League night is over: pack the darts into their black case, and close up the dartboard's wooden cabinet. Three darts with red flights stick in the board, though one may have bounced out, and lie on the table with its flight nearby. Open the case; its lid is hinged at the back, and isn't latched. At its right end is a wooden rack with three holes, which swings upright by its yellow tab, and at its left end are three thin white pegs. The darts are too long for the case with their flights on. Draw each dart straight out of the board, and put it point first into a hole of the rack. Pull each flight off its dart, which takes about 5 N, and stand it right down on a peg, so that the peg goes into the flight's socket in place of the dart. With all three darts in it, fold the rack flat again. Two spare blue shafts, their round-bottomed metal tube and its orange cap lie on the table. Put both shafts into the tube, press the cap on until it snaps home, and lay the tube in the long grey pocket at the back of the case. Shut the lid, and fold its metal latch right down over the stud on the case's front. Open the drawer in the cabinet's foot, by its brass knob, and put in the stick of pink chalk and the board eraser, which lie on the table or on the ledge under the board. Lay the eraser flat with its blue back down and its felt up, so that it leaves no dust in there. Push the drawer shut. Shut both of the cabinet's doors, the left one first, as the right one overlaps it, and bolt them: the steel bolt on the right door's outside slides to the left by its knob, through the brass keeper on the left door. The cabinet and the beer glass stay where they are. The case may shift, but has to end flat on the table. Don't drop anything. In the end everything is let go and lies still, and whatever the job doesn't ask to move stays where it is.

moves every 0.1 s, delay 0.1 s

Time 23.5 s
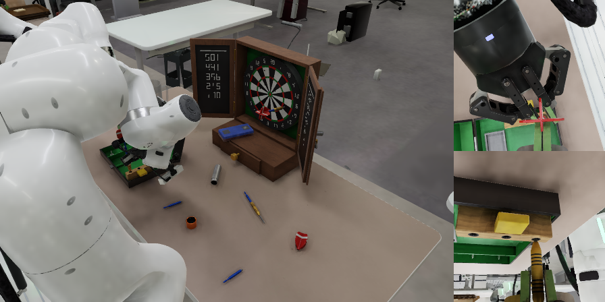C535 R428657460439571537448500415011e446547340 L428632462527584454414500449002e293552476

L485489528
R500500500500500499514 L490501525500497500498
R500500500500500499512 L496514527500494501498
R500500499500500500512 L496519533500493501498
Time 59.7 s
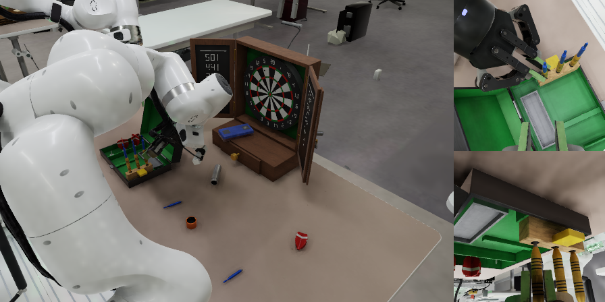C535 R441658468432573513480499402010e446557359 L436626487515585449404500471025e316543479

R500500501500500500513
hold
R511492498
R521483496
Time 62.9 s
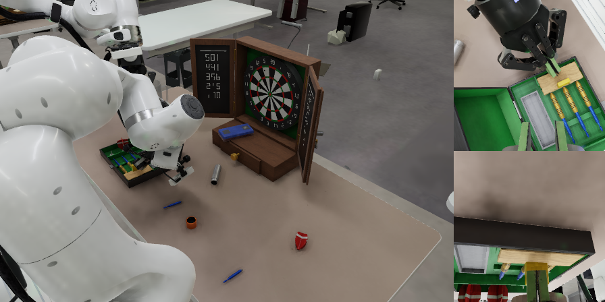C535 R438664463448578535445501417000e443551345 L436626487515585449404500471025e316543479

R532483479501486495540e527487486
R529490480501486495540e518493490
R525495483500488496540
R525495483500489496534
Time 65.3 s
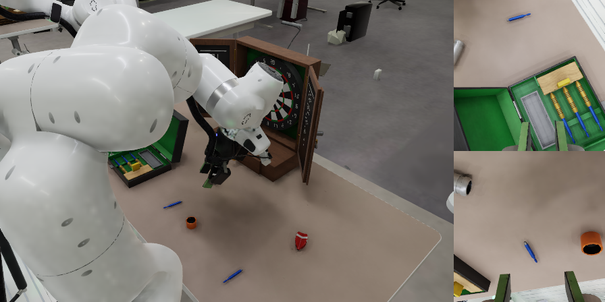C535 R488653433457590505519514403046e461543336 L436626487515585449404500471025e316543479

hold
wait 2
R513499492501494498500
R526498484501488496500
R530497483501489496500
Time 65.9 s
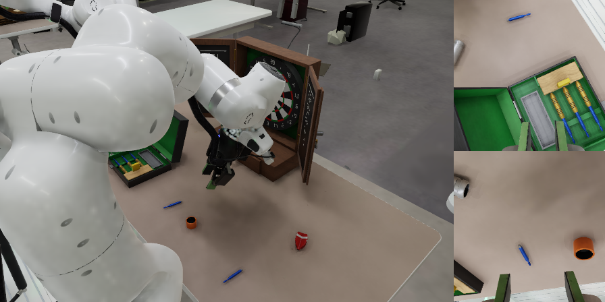C535 R491653431459591503526515405046e462543336 L436626487515585449404500471025e316543479

R527498484501489496500
R528499483501487495500
R527499483501489495500
R528498484501489496500
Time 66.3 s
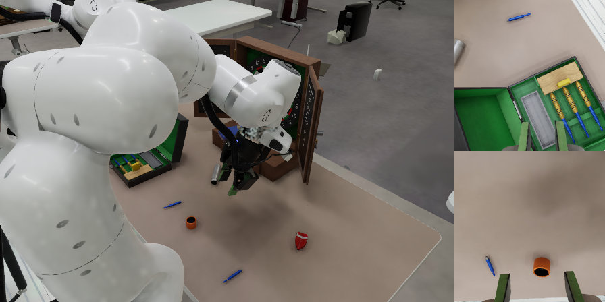C535 R504653424465594498544514411046e463542336 L436626487515585449404500471025e316543479

R528499483501487495500e505499497
R527499484501489496500
R527500485501489496500
R529501484501487495500
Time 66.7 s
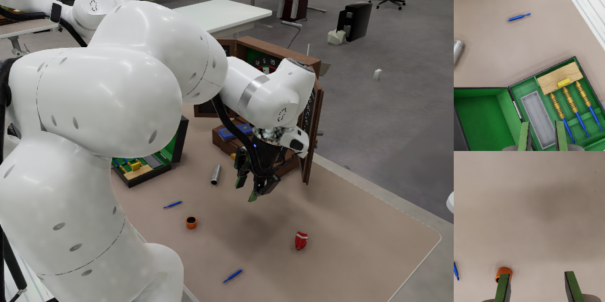C535 R515652418471596494559512420046e465542335 L436626487515585449404500471025e316543479

R527500485501489495500
R527501484502489496500
R530501482502487495500
R528501483501489495500
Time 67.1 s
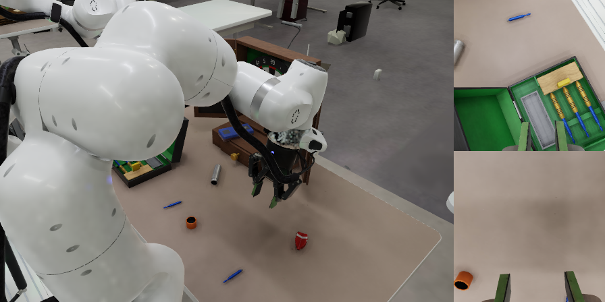C535 R527652411479597491574510433046e466542335 L436626487515585449404500471025e316543479

R527502484501489495500
R527502484501488495500
R526503484501490496500
R515501491501494498500
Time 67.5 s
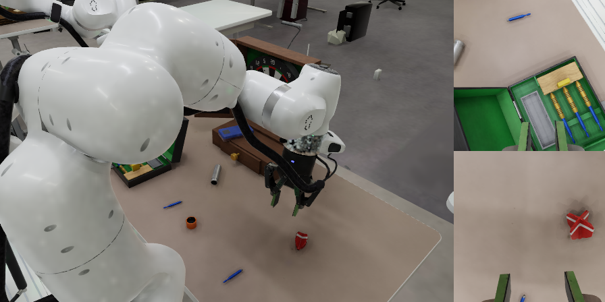C535 R540653403488599490585505448046e466542334 L436626487515585449404500471025e316543479

R511503494501495498500
R512504493501494497500
R513505491500494497500
R510503494500496498500e505499497
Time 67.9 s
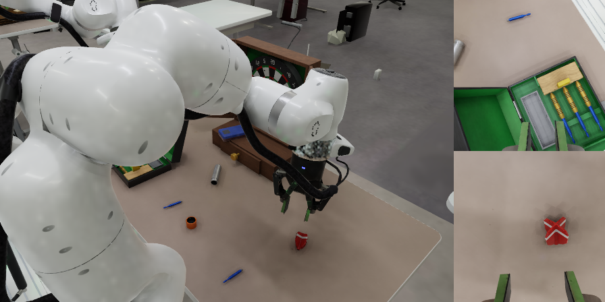C535 R544654401491599490589503454046e467542334 L436626487515585449404500471025e316543479

R508502496500497499500
R507503496501497499500
R507503496501497499500
R506502496501497498500
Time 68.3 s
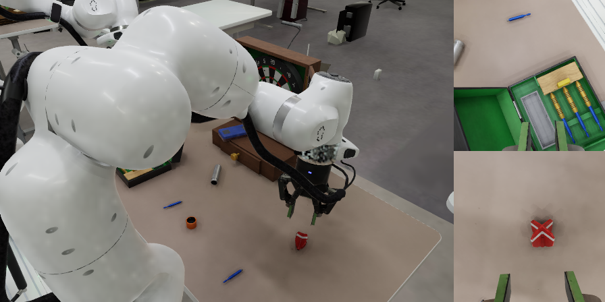C535 R547655399493599490591502459046e469541333 L436626487515585449404500471025e316543479

R506502496500497498500
R505501497
R503500498
R501500500
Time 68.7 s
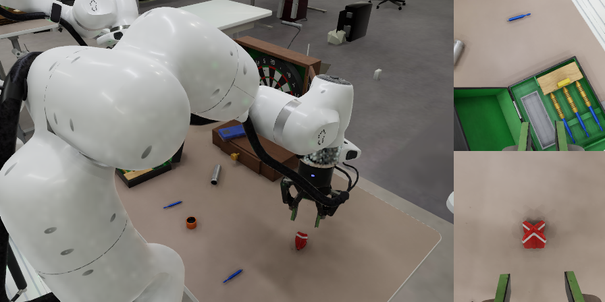C535 R549656398495599490592501462046e469541333 L436626487515585449404500471025e316543479

hold
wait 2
R501508504497501501500
R502516508494501502500
R504520511493501503500
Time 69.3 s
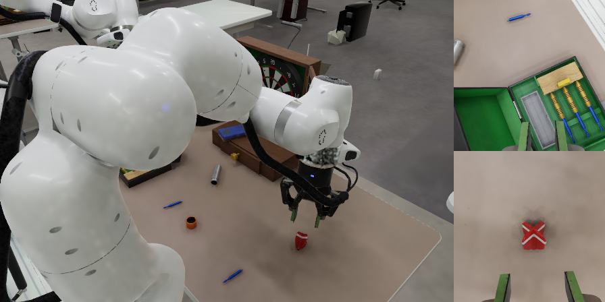C535 R549658399495599488592500461046e472542333 L436626487515585449404500471025e316543479

R505517510494502503500
R502516504496501501500
R499515500
R498513497
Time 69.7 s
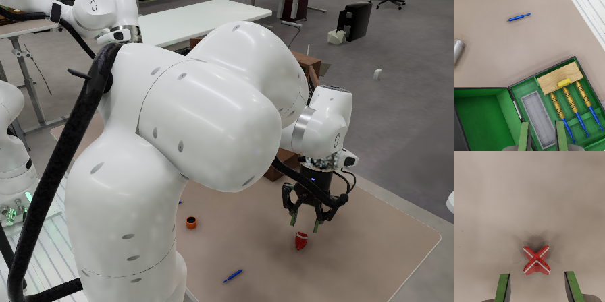C535 R550666402491598481592501460046e490544331 L436626487515585449404500471025e316543479

R498510498
R500506499
R501505499
R500506499
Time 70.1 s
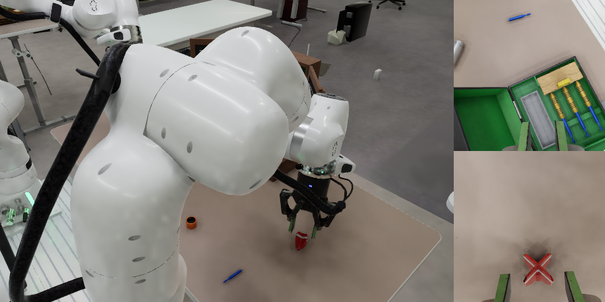C535 R550669401492598481592500460046e492544331 L436626487515585449404500471025e316543479

R499508498
R500507498
R500505499
R500504500
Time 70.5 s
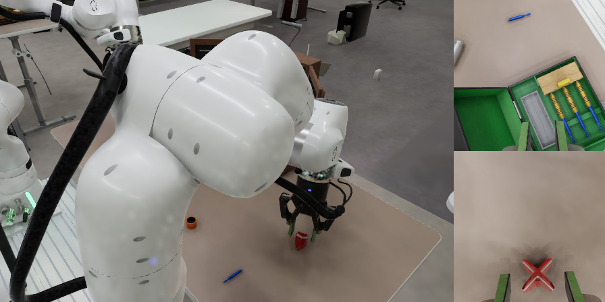C535 R549672400492598481592500460046e493544331 L436626487515585449404500471025e316543479

R500503499500501500460
R501502499500501500460
R500501500500500500460
R500500500500500500467
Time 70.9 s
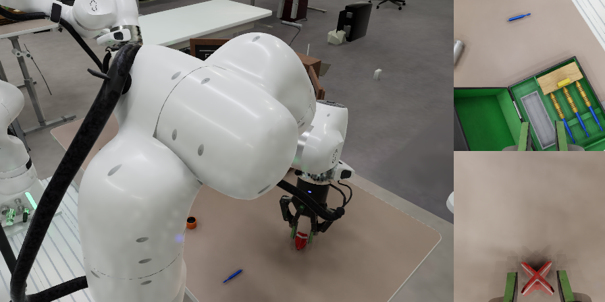C535 R549673400491598481592500460031e494545331 L436626487515585449404500471025e316543479

R500500500500500500473
R500500500500500500473
R500500500500500500473
hold
R492490494500494500490 L490500511
R484480488500487500490 L479499522500502500500
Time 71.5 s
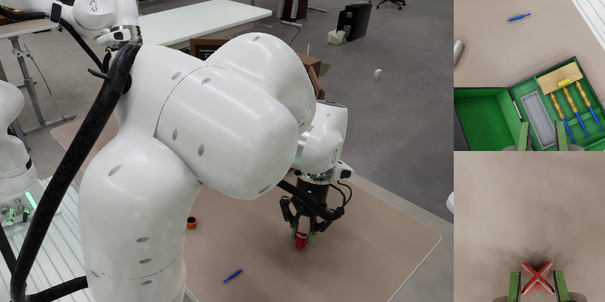C535 R549672400492598481592500461028e492544331 L435626487515585449404500471025e315544479

R485482489499491499490 L481499519
R481490505499492499490 L486498514
R479497519501488502490 L488501514502501501500
R478493520501488501490 L483500519
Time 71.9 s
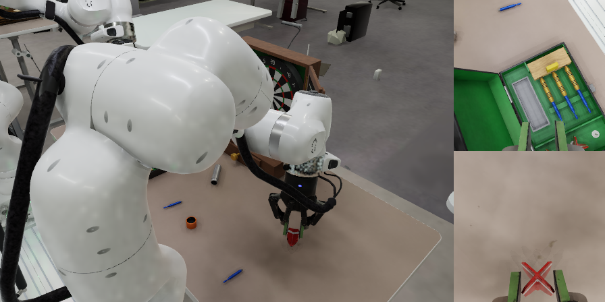C535 R542667400496598480597500477028e478542334 L428626494514585449404500473025e312544478

R476492520500490500490 L482498518500501500500
R475494520499490500490 L484499517500502500500
R474495523500489500490 L484500518
R484496514499493500490 L490499512
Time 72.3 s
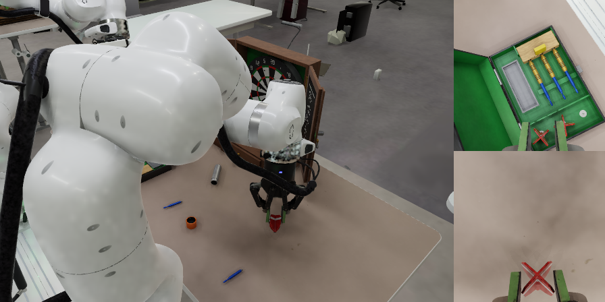C535 R532664409499598480600500493028e474542335 L421625502513585449403500475025e309545478

R484496513500493500490 L489499511501501500500
R480494517502491501490 L487500515
R471493524503489500490 L482499519501501501500
R482495514501493500490 L488498512
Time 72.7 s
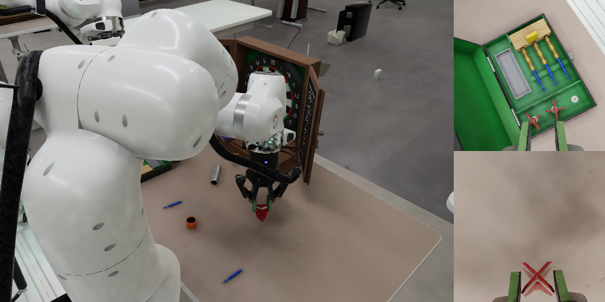C535 R523662417501598481600500507028e473542335 L416625508513586450403500476025e308546478

R484496513503493500490e494500499 L490499511500502500500
R479496517505491502490 L487500515
R469494523506489501490 L482499521500501500500
R482496511503494500490 L489499512
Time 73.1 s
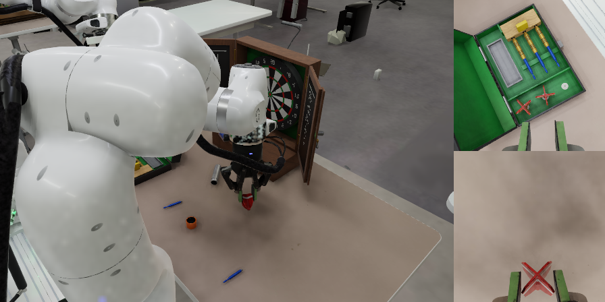C535 R514660424502599487598500520028e469542335 L410625513512586450403501477025e306546478

R485496511504494501490 L490499511501501501500
R479496516506491503490 L486500516
R471494520508490503490 L482499521501501501500
R472494517507491502490 L483499519500502500500
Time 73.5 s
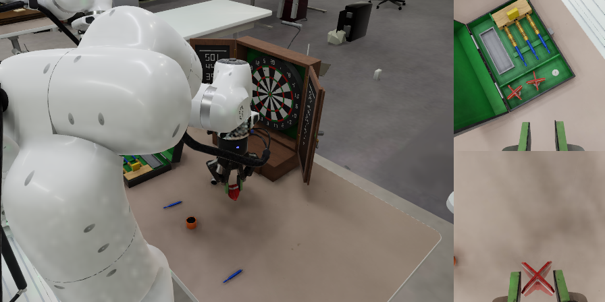C535 R505658431501600495595501531028e465542334 L405624519511586451402500478025e306546478

R473494517507492503490 L485500517
R471494519508492503490 L483500519501501501500
R483496512505495502490 L489500513
R482497511505497502490 L497499504
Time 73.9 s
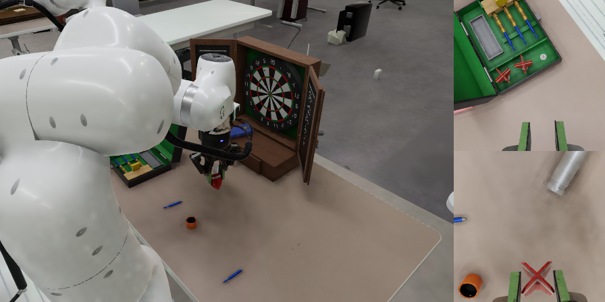C535 R494656439498600505591500542028e461542332 L398624526510587451402500480025e305547478

R477496516506497503490
R468494521508496504490
R480496512505497502490
R482497512505499503490
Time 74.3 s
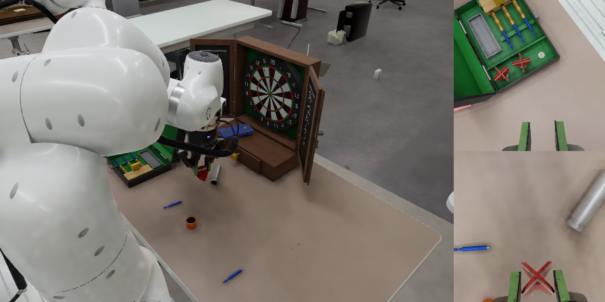C535 R484654445493599514588500547028e459542331 L398623526510587451402500480025e305547478

R477496515506500504490
R467495520508499504490
R480497512505500502490
R481498511505500503490
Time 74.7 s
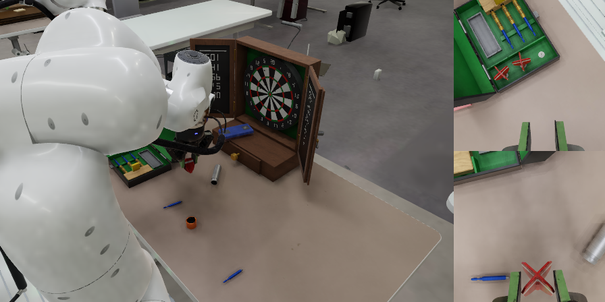C535 R474652452489597522588499547028e459542331 L398624526510587451402500480025e306546478

R476497515506500504490
R467496520508499504490
R480498512504500502490
R481498512504500503490
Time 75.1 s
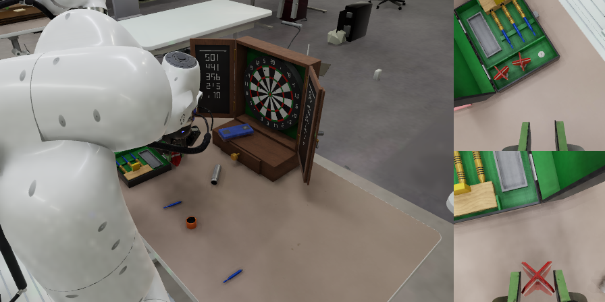C535 R464651458484594530588499547028e460542332 L398624527510587451402500480025e306546478

R476497516506500504490
R467496521508500504490
R480499512505500502490
R481499512505500502490
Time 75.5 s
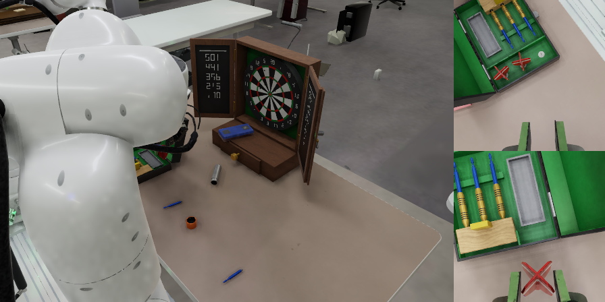C535 R454649464480590538588500547028e464542334 L398624527510587451402500480025e306546478

R476498516506500504490
R466498520508500504490
R481499512505500502490
R481500512505500502490
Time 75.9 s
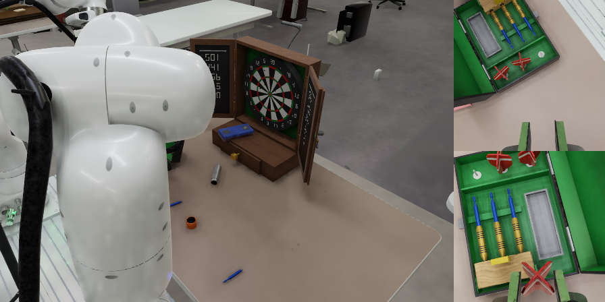C535 R444648470476585546588500547028e472543339 L398624527510587451402500480025e306546478

R475499515506500503490
R465500519507500505490e513509523
R482502512504500503490e504506515
R482499513505500502490
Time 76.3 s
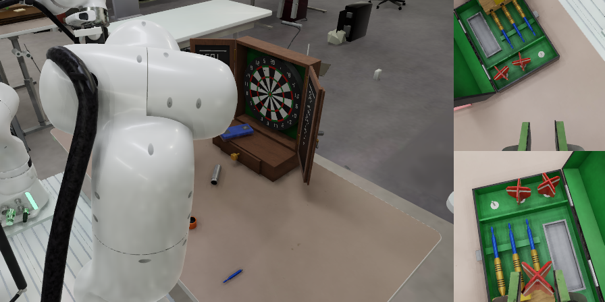C535 R433649476472580553588500547028e477546347 L398624527510587451402500480025e306546478

R476500516507500503490
R467504520508500504490
R481503513504500502490
R483501514504500502490
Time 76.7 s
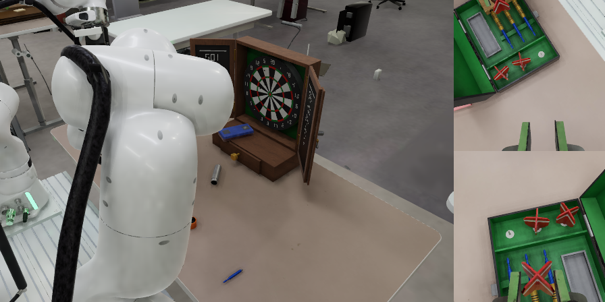C535 R423650482468574559588500547028e476550355 L398624527510587451402500480025e306546478

R478502516506500503490
R467508520508500504490
R480506514506500502490
R486506513505500502490
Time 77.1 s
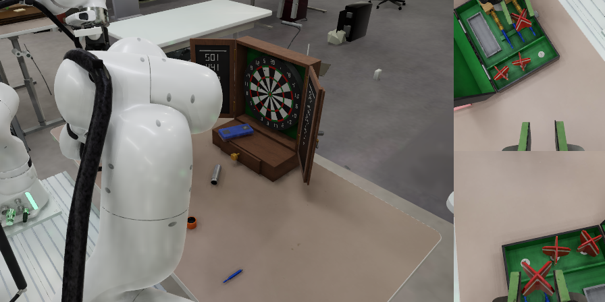C535 R413652488465567565588500547028e473555363 L398624527510587451402500480025e306546478

R486508512504500502490
R480513513505500503490
R484509512504500502490
R495502507
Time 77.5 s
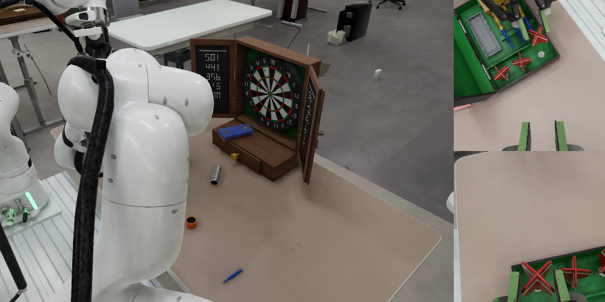C535 R406656493463562569588500547028e470560370 L398624527510587451402500480025e306546478

R499504503
R500508500
R499511500
R499508502
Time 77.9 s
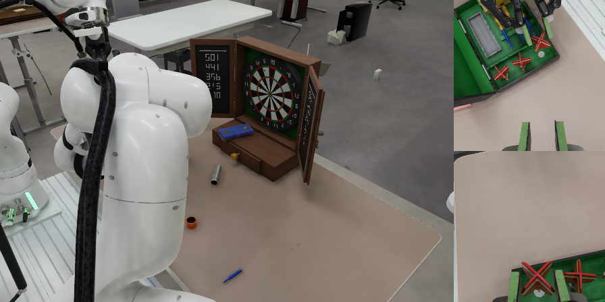C535 R405660494462561569588500548028e469563373 L398624527510587451402500480025e306546478

R499505502
R500505502
R500506501501501500490
R500505501
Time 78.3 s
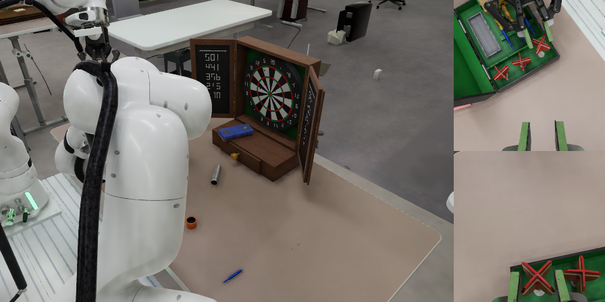C535 R405662494463561569588500547028e469564374 L398624527510587451402500480025e306546478

R499502501
hold
R500498502
R500499501
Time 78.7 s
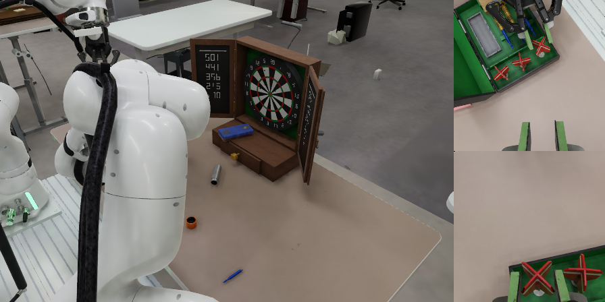C535 R405663494463561570588500547028e468565375 L398624527510587451402500480025e306546478

hold
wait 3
R500501500
R500502500
R500504500501500501490
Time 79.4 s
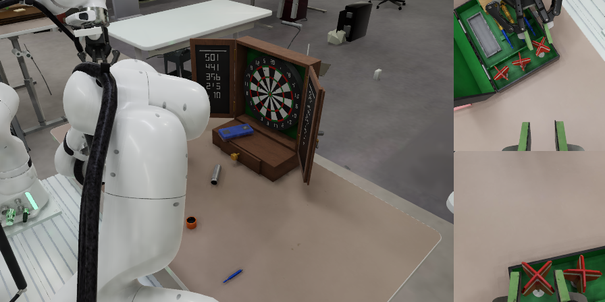C535 R405663494463561570588500547028e468565375 L398624527510587451402500480025e306546478

R500504501
R501505501
R500504501
R500505500
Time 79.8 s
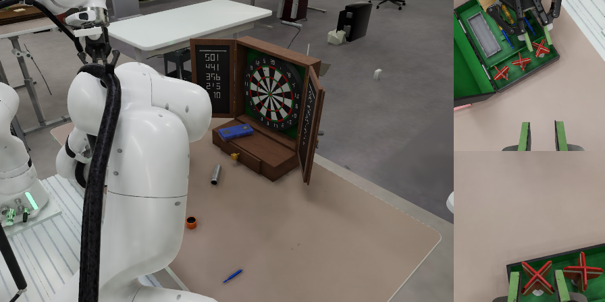C535 R405665494463560571588500547028e469567377 L398624527510587451402500480025e306546478

R499507500
R499505500
R500504501
R500505500
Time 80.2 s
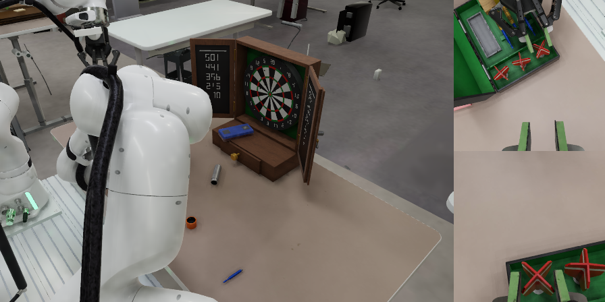C535 R405667494463560571588500547028e469568378 L398624527510587451402500480025e306546478

R500506500
R500504501
hold
hold
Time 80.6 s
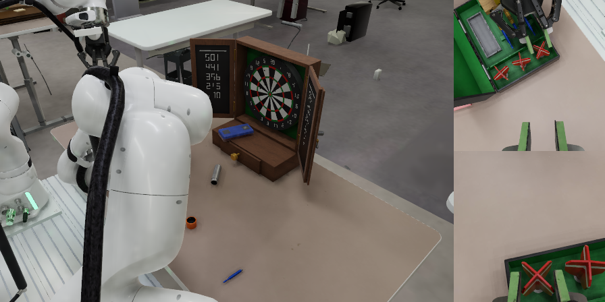C535 R405669494463560571588500547028e469569379 L398624527510587451402500480025e306546478

hold
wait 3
R500500500500500500514
R500500500500500500508
R500500500500500500508
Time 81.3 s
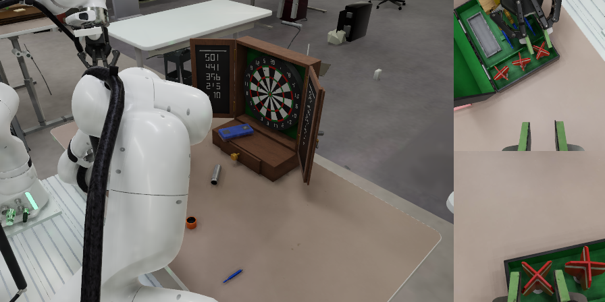C535 R405669494463560571588500547031e469569379 L398624527510587451402500480025e306546478

hold
R504489493
R507478486
R513473477496502501500
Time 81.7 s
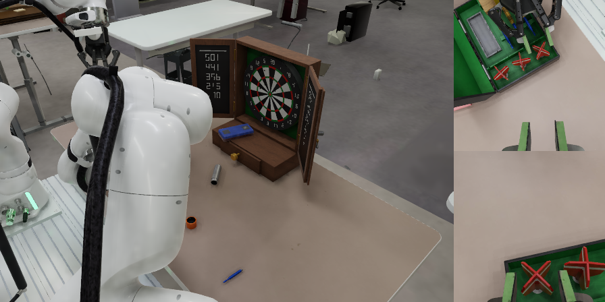C535 R406666493463560571588500547036e469567377 L398624527510587451402500480025e306546478

R516477474491505503500
R518485476488509504500
R518489477487511504500
R518493476487512504489
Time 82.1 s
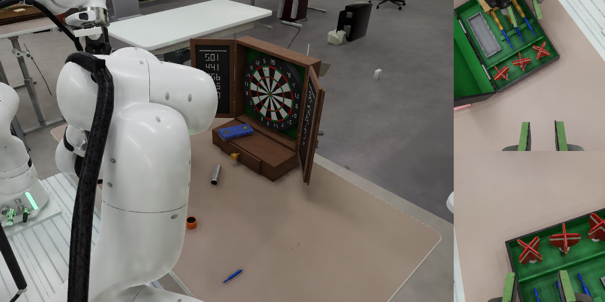C535 R413658484466567567592510537036e471556364 L398624527510587451402500480025e306546478

R519494476487512504489
R520496476487512503491
R519496476487513503500
R518496476488514503500
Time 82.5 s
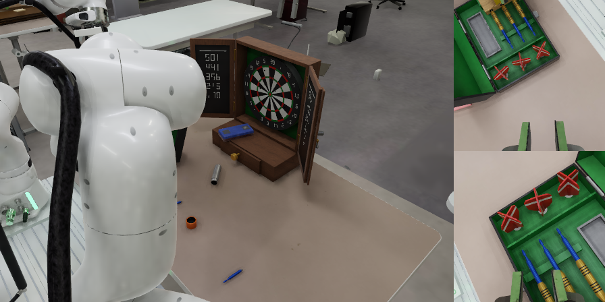C535 R421656475473577558596521516024e467548352 L398624527510587451402500480025e306546478

R519498475488514503500
R520500476488514502500
R521499476489514501500
R519498476490514501500
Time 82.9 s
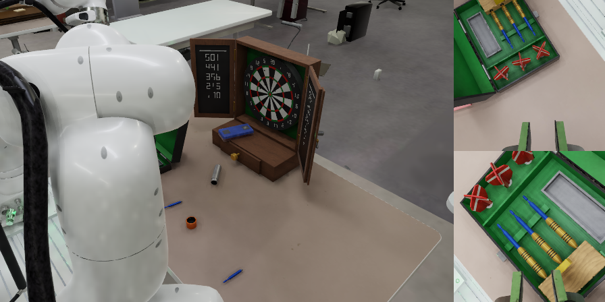C535 R430655465483586548596526488024e465543340 L398624527510587451402500480025e306546478

R519500475490515501500
R519500476490515500500
R521500476490515499500
R520501476490516500500
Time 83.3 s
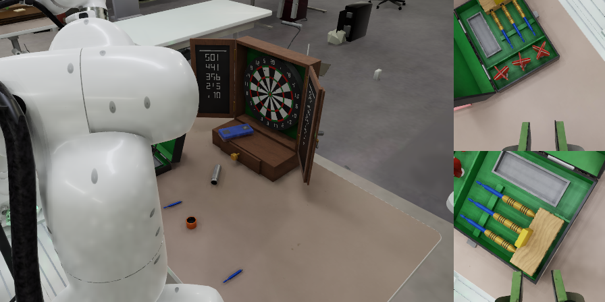C535 R437655456490591539591524466024e467542333 L398624527510587451402500480025e306546478

R519501476491516500500
R519502476492515498500
R520502476492516498500
R519503476492516498500
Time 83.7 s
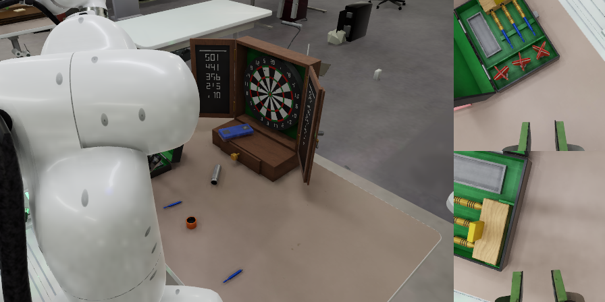C535 R445656447499596528580518442024e467540327 L398624527510587451402500480025e306546478

R519503477493516497500
R511502485496509498500
R509502487497508498500
R510504486496510498500
